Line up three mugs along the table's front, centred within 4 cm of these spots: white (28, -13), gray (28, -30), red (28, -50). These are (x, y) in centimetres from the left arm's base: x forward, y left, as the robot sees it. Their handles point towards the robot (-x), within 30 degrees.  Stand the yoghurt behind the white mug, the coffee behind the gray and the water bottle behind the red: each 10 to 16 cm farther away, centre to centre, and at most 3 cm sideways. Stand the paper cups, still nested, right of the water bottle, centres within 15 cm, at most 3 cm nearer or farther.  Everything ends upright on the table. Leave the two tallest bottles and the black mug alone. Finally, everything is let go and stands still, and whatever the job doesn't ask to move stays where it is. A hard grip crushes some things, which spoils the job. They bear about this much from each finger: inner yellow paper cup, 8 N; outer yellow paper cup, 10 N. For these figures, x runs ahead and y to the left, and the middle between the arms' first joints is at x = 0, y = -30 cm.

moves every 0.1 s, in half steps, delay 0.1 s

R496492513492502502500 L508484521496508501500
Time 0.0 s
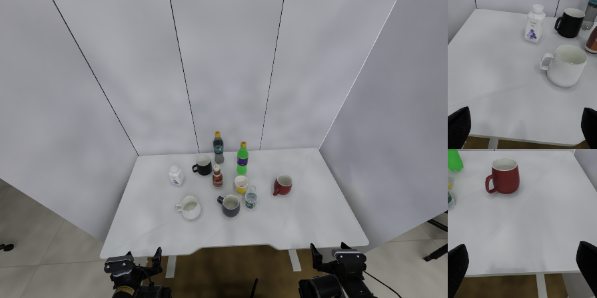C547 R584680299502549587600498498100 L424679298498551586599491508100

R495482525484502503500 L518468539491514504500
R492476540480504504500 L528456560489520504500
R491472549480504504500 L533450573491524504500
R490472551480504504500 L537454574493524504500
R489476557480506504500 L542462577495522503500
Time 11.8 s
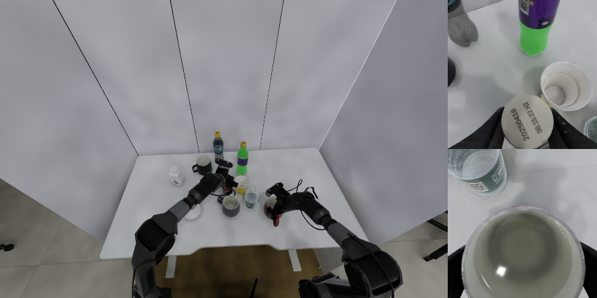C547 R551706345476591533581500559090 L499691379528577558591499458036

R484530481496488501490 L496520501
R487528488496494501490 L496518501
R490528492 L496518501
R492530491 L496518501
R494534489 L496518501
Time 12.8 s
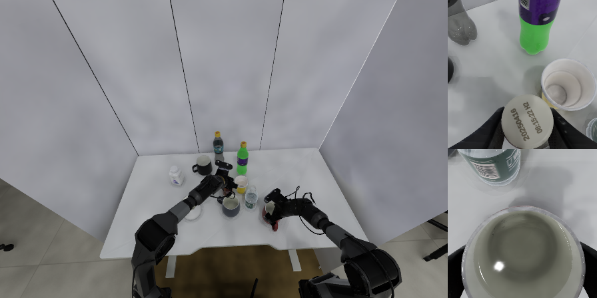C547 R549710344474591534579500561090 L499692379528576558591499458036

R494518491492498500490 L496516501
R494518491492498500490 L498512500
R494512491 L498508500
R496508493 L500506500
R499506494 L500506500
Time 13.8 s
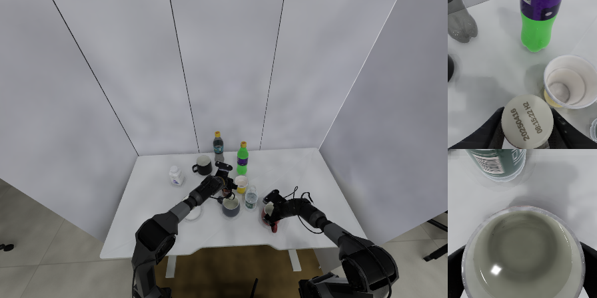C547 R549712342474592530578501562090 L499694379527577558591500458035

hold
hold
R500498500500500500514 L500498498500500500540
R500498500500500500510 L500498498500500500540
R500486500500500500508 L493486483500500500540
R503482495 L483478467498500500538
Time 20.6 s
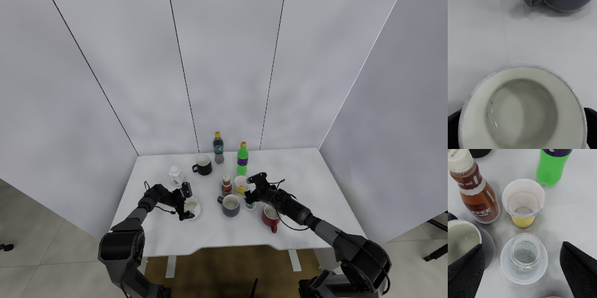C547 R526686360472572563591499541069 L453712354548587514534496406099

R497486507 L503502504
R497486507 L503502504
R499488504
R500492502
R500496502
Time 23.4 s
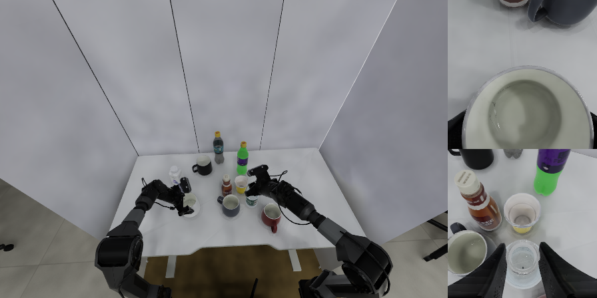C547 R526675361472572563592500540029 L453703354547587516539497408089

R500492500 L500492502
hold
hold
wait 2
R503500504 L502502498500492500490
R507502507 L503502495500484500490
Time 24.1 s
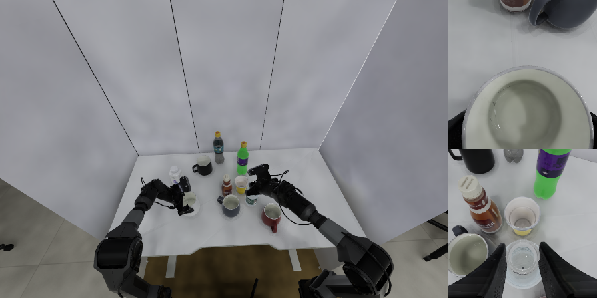C547 R526674361472572564592500540028 L453701355547587517539497408089

R514502511 L502504491500470500490
R522502516 L502508489498460502490
R524502518 L500510490500454502490
R524502518 L500510490500452502490
R522502518 L498510490502450500490
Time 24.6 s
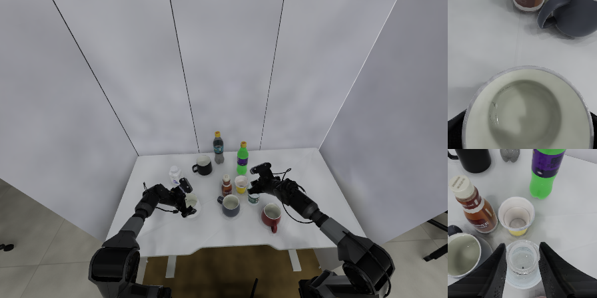C547 R531674363472572564591500540028 L455701351540587528562497422089

R522504518 L498510492502450500490
R522504518 L496510493502452502490
R522504518 L497508495502454502490
R522506518 L495506497502456502490
R522506518 L495506497504458501490
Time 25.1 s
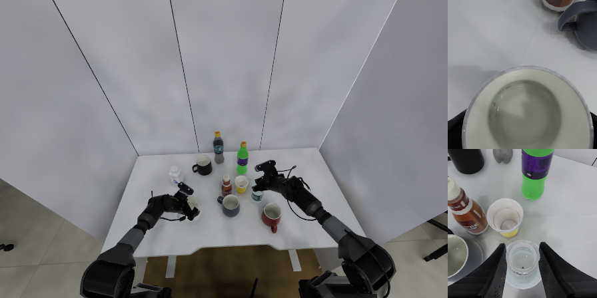C547 R535674366472572564591500541028 L456702348529588536582496443089

R520506518 L496506499504460501490
R520508520 L496504501506462501490
R520508520 L496504501506464501490
R521508522 L498502500506466501490
R521506522 L498502500506468501490
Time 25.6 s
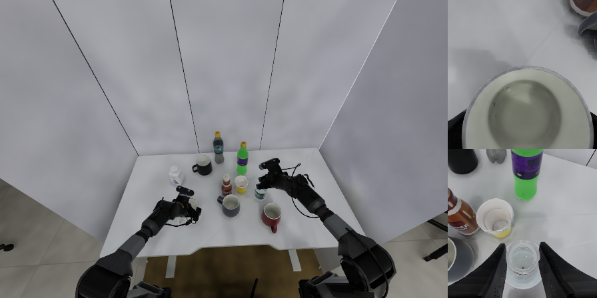C547 R539675369471572564591500541028 L455703346517589542594498467089

R521506522 L500502500506468501490
R522508520 L500504498506466501490
R522510520 L499506496506466501490
R522512520 L496508493504464501490
R520514520 L496508491502464502490
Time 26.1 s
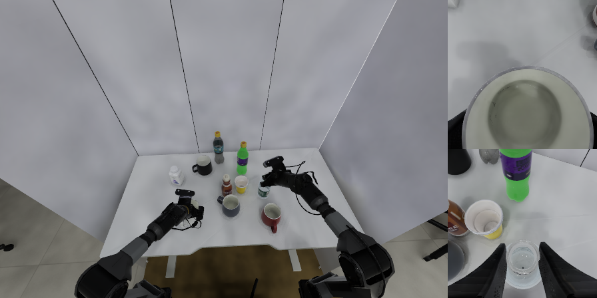C547 R544676372471572564591500541028 L456703344505588547600498494089

R518520519 L498510490503460504490
R516526517 L498514490501458504490
R511534514 L498520492501456504490
R508544509 L499522494501456504490
R505546503 L500526498503460504490
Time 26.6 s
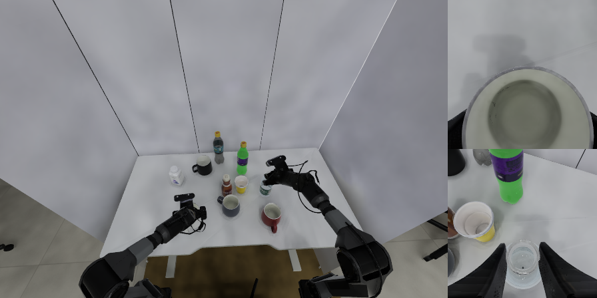C547 R546678374470570565591500542028 L456705341491588546598499522089

R505544503 L498528500503464504490
R505532503 L497522505503476505490
R505524503 L497520507503490505490
R502520502 L495518507501498506490
R502520502 L495522505501502506490
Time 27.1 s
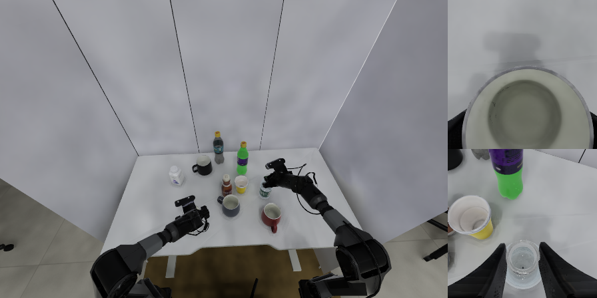C547 R547682374470570564591500542028 L457708341483588545592498539089

R502522502 L495526505501504506490
R502522502 L495530503499504506490
R502520502 L496528503499504506490
R502518502 L496522503499506506490
R502518502 L496518503501506506490
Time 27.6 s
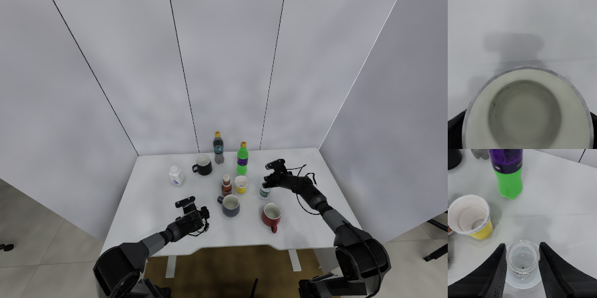C547 R547683374470570565591500542028 L456711341482588545592499540089

R502518500 L496516501499506506490
R502518500 L496514501499506504490
R504514499 L496514501499506504490
R502508500 L496514501499506506490
L496512501499504504490
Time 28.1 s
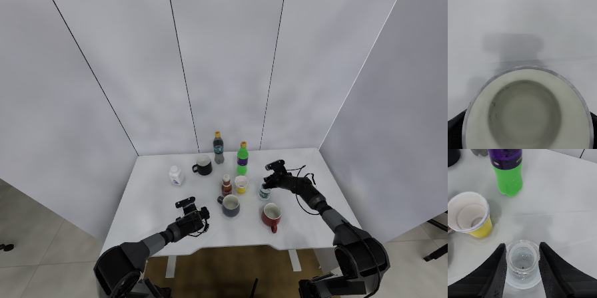C547 R547685374471571564591501541028 L456712341482587545592499538089

L496506503
L498504500
L498504500
L498504498
L498504498
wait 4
R502500500498498500540 L500500498500500502514
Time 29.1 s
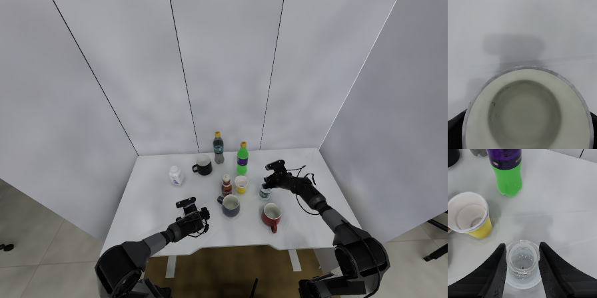C547 R547685374471571564591501541031 L456712341482587546593500537089

R502500498498498500540 L500498498500500502512
R507490484498498500540 L501480494500500502510
R511482471498498498540 L502460491
R517472454498498498530 L508436478
R522472438494498499516 L513418465
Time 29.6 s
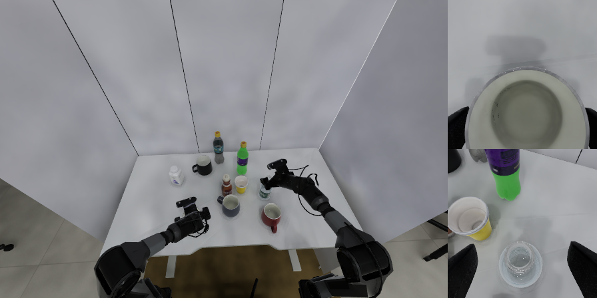C547 R548680373470569566591501540095 L457708341481587546594502535099

R521482441491498498500 L513426463499496496500
R512488449489492494500 L488436460495500493500
R502492457486486493500 L461442457492504491500
R499496465486486493500 L460452463492506491500
R480504494488478490500 L444466466493508493500
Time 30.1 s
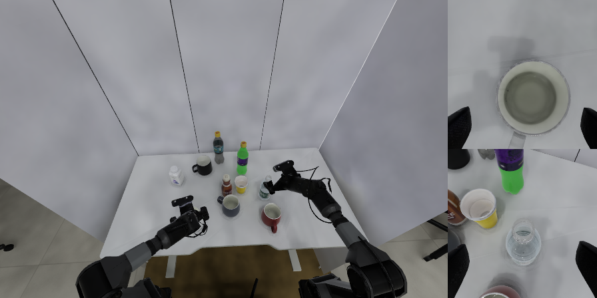C547 R551674364468571563590501544099 L455695334486588546595499532099

R462514516486472489500 L431476469493512493500
R463520518486474491500 L442484475495510493500
R453534521484472489500 L446482472498514492500
R444540525482466489500 L443480470504516491500
R432546530481462487500 L438474467511520492500
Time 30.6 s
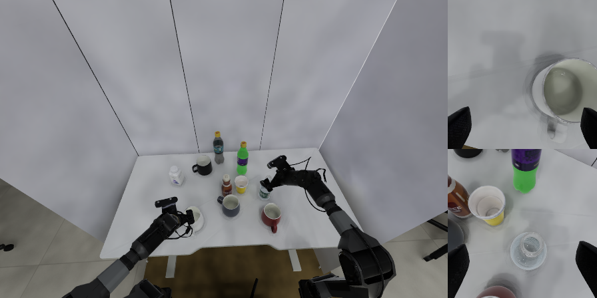C547 R544676370464576554582498558099 L440691329491589544597498524099

R430552526479460488500 L442472467517522493500
R432552519482462489500 L455472468522522496500
R442548514484464491500 L466474472522518500500
R451542508486470493500 L475478478520514500500
R467530498489478496500 L487484486514508499500
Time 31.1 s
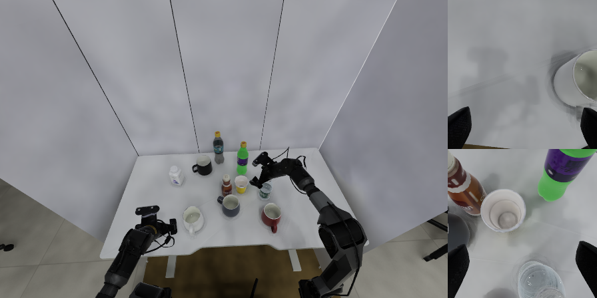C547 R533684377458582539566498575099 L429687323497583555599496511099

R472528493489482496500 L494486489514508499500
R474526493489484496500 L496484491514506499500
R472526493489484496500 L496484491514506499500
R476526493489484496500 L498484492512504500500
R478524490489486498500 L499486494512504498500
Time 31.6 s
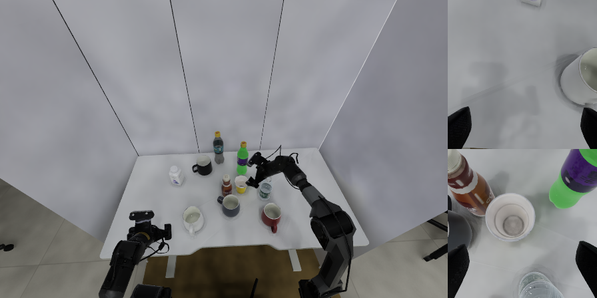C547 R529687379457584533560499580099 L426685320498579561600499505099

R480522490489486498500 L499486494512502498500
R480522490491486498500 L499488494512504498500
R480522490491486498500 L499486496512504498500
R484518489491490498500 L502488498510502498500
R487514486491492498500 L506490501507502496500
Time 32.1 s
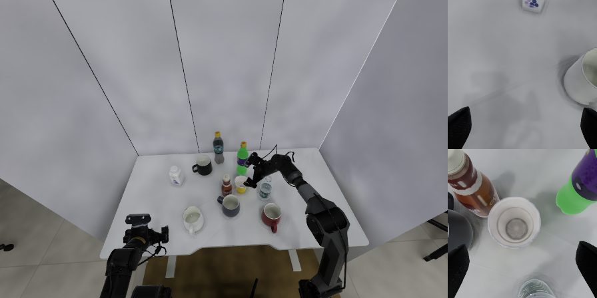C547 R526689380456585530555500583099 L424684319497576565600501503099

R491512485491494498500 L506490501505500495500
R493512485492494500500 L506492501505500495500
R493512485492494500500 L506490501505500495500
R493512485491496498500 L509490502505498495500
R496510489494496499500 L507492503
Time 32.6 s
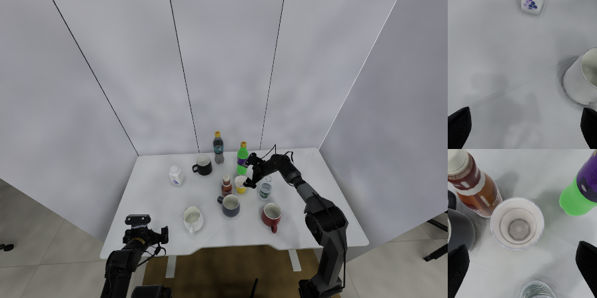C547 R525690379455585527554501584099 L425684319498575566600500502099

R496506493 L504494501
R499502496 L498494500
L498496500
hold
hold
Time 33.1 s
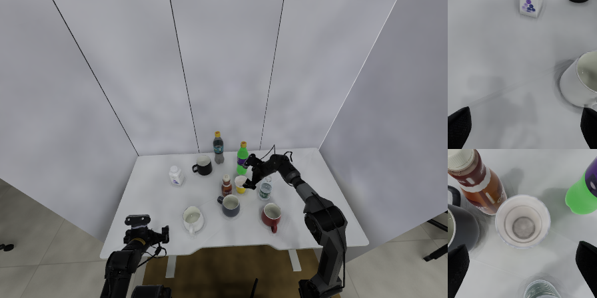C547 R525691378455586526553502585099 L425683319499575566600499503099

hold
hold
hold
R485526509500500498490
R475544517500500498490
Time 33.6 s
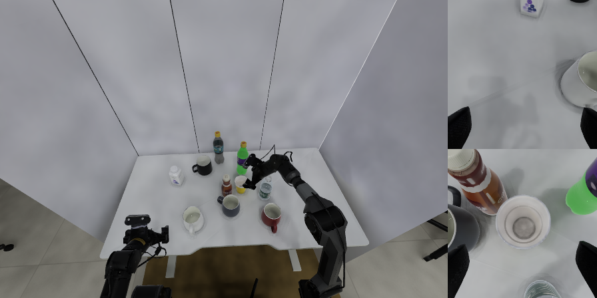C547 R524691378455586525553503585095 L425683319498575567600499504099

R471548520500500500494
R474546523
R480536520
R481530518
R485526515
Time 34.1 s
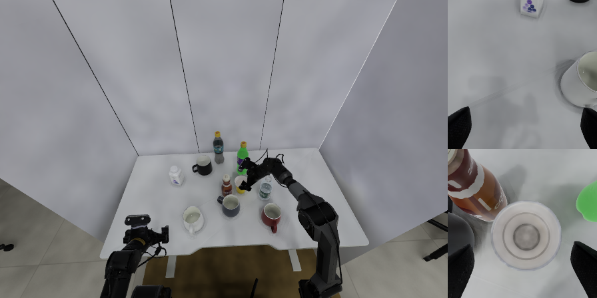C547 R519701381455586524552503585089 L425683319498575567600499503099

R486522513
R488518513
R490516510
R490516510
R490514512
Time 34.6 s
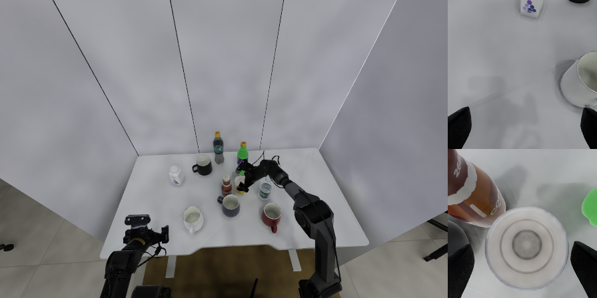C547 R517705382456586524552504585089 L425683319498575567600499503099

R492512510
R496506509
R497502507
R497500507
R497498507
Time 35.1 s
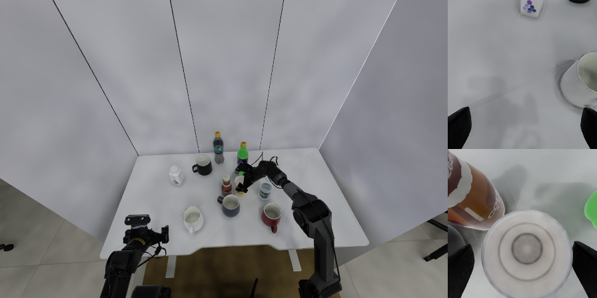C547 R516706383455586524552504585089 L425683319498575567600499503099

R497498507
R499498504
hold
hold
hold
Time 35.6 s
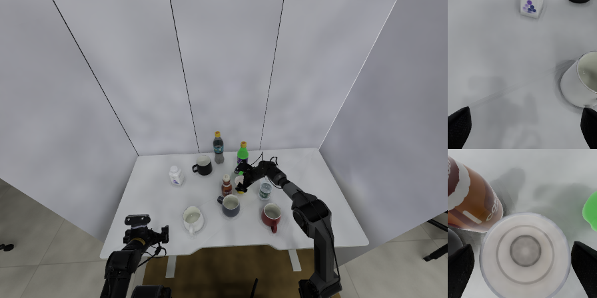C547 R516706383455586525553503585089 L425683319498574567600499503099

hold
R500500500500500500495
R500500500500500500495
R500500500500500500492
R500500500500500500492
R500500500500500500492
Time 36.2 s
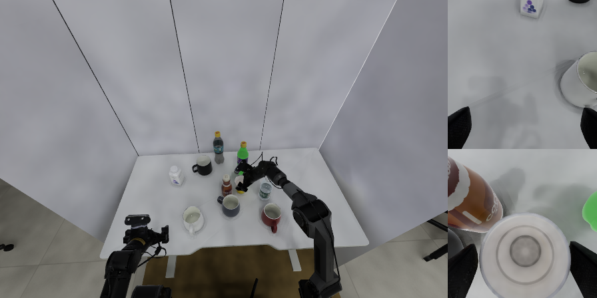C547 R516706383455586525553503585079 L425683319498574567600499503099

R500500500500500500493
hold
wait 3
R500486500
R500472500
R500444500
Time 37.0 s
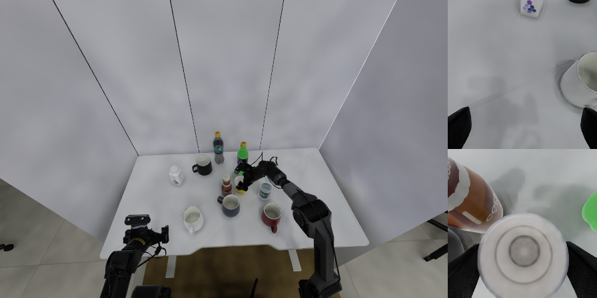C547 R516706384455586525553503585073 L425683319498574567600499503099

R502422498
R504436497
R505460495
R503482495
R503492495
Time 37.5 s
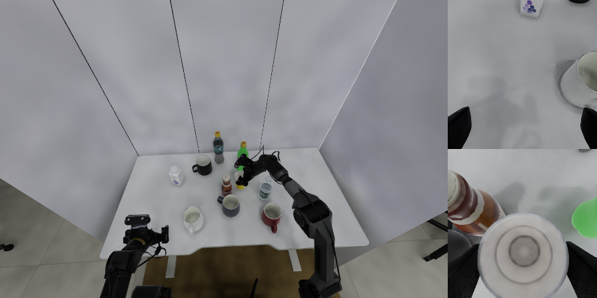C547 R516697384455586525553503585073 L425683319498574567600499503099

R504492497
R504492497
R502492498
R502492500
R500494500
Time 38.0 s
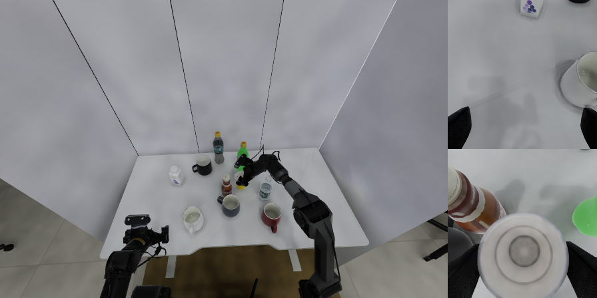C547 R516696384455586525552503585073 L425683319498574567600499503099

hold
hold
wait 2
R513480506500504500500
R527462511500508500500
R551466522500516500500
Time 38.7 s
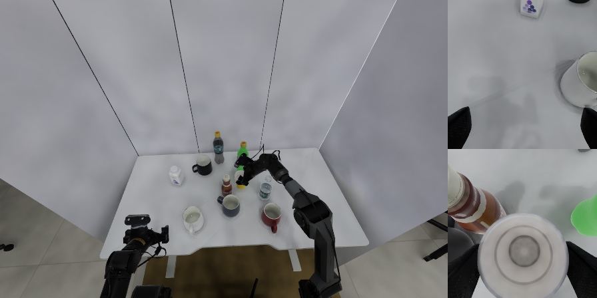C547 R516693384456586525553503585073 L425683319498574567600499503099

R574478532500522500500
R587492540500524500500
R565500530500518498500
R565500528500518498500
R569500531500520500500
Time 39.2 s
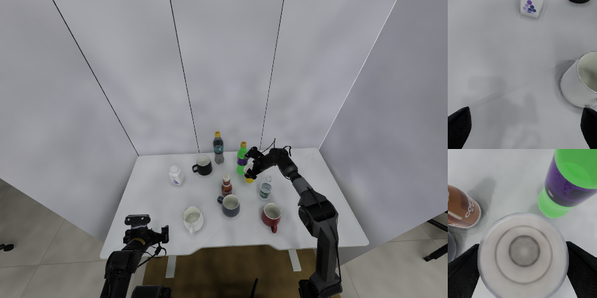C547 R529690390460586531564502577073 L425683319498574567600499503099

R580500535500522500500
R567502530500518500500
R567504530500518500500
R570508533498520500500
R581510537498522500500
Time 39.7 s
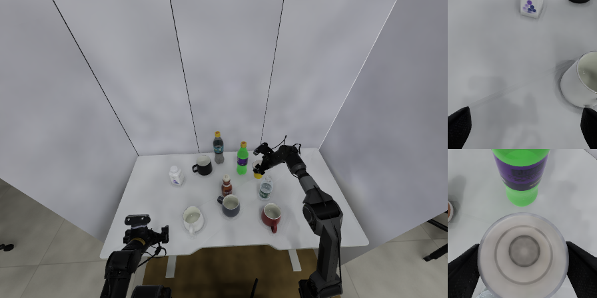C547 R544688397464585538574501567073 L425683319498574567600499503099

R565512530496518501500
R568512523496518499500
R575512520496520499500
R588512521498522500500
R582512490498520500500
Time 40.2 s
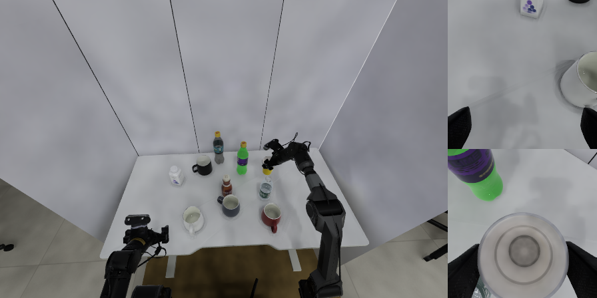C547 R559688401470586541582502557073 L425683319498574567600499503099

R567512458498516500500
R546508446500512500500
R539502439502510500500
R538502435502512502500
R541502429502512502500
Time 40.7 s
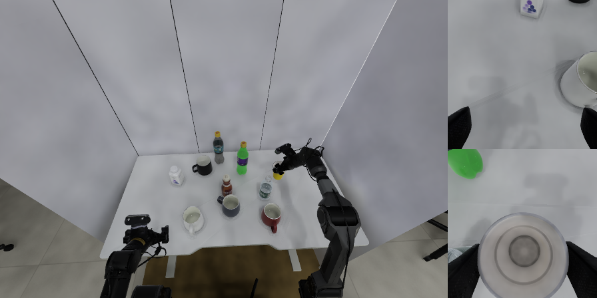C547 R567689389474587542587502550073 L425683319498574567600499503099

R531504451502508502500
R530516453502508502500
R530532447502510502500
R531538443502512502500
R524550465502508500500
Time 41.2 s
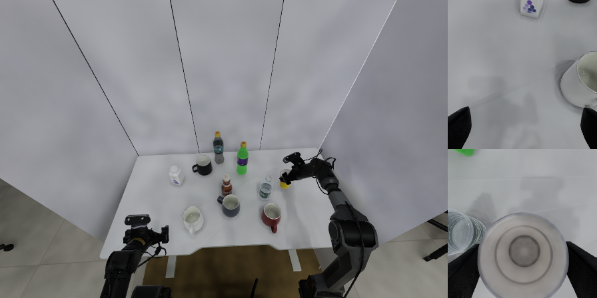C547 R573691376476587544590502544073 L425683319498574567600499503099

R514554487
R508556500
R507550503
R507544503
R507542503
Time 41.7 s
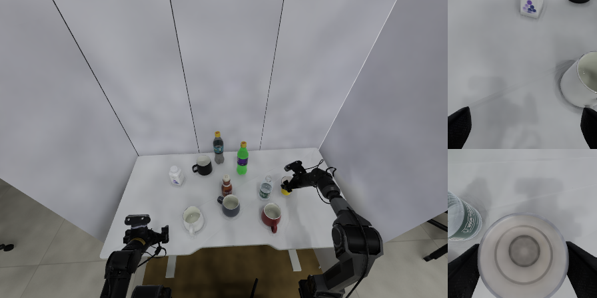C547 R574699374477586546590501544073 L425683319498574567600499503099

R507538503
R507536503
R506536501
R506536501
R508536500
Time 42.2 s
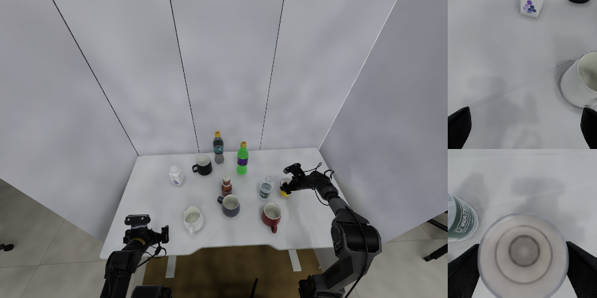C547 R574703375477586546590501544073 L425683319498574567600499503099

R508528500
R508522498
R506518499
R506518499
R506518499
R506516499
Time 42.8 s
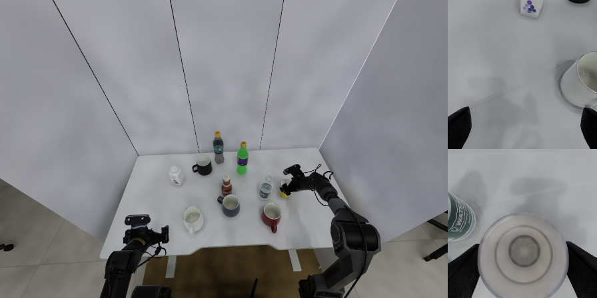C547 R574705375477586546590501544073 L425683319498574567600499503099

R506514499
R504508501
R502504502
hold
hold
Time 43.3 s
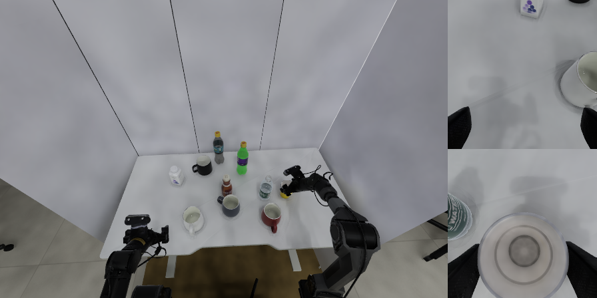C547 R575707374477586546590502543073 L425683319498574567600499503099

hold
R500498498500502500526 L500500502
R500498498500502500526
R506480489500502500515 L502496512496504501500
R510462480 L502492522494506501500
R513440465 L505490534491512504500
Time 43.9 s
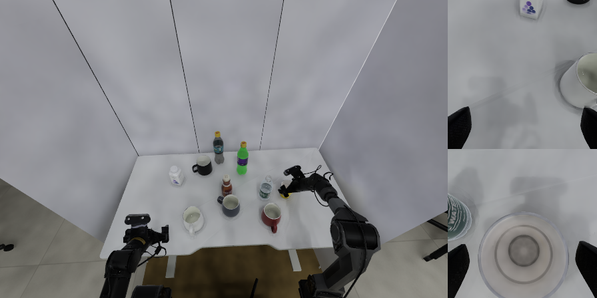C547 R576704373477586546591502542098 L425682321499575566600500501099

R514426456 L506490542486514503500
R510430459 L505492538486512503500
R482440459494500499500 L507496544486514501500
R455452456488502500500 L505498548486516501500
R447460458486504501500 L505500546486516501500
